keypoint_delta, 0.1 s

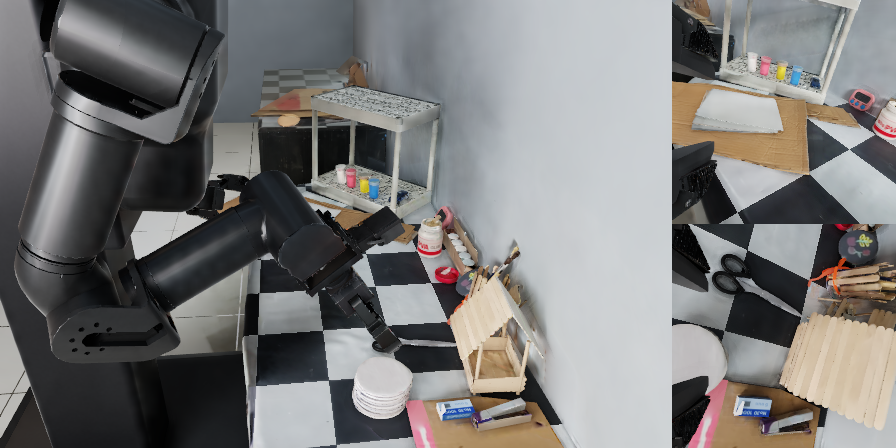R 82 594 723, 51 84 19, 35 0 -94, 79. L -212 577 1179, 66 45 60, -13 86 -49, 62. Camera 700, 0 47 88, 100 1 0

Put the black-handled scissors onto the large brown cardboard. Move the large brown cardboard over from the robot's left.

R503516532494504495494503505 L459532526492477535494478504
